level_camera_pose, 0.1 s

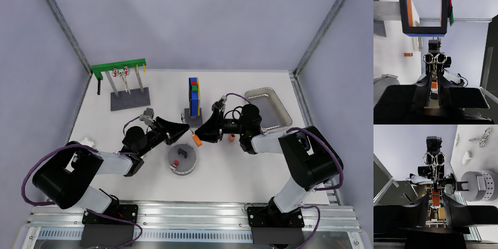R 36 663 363, -100 2 5, 2 100 1, 36. L -13 663 393, 77 -1 64, -1 -100 -1, 11. Camera 854, -1 85 52, 100 1 0
R509666341400502505502600501036 L497666348577499564499400499011

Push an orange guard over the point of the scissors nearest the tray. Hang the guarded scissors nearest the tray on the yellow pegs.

R509666340400502504502600501038 L495665350575498566499400499000
